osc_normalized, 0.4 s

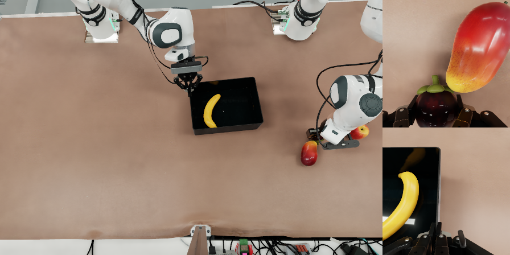R 416 -20 91, 60 9 -80, 15 -99 0, 6. L 580 551 24, 0 0 -100, 13 -99 0, 56. Camera 889 57 1028, -31 -6 -95, -5 100 -5

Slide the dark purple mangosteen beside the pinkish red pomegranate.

[-0.001, 0.000, -0.002, 0.000, 0.000, 0.000, 1.00, -0.185, 0.053, 0.113, 0.000, 0.000, 0.000, 0.65]
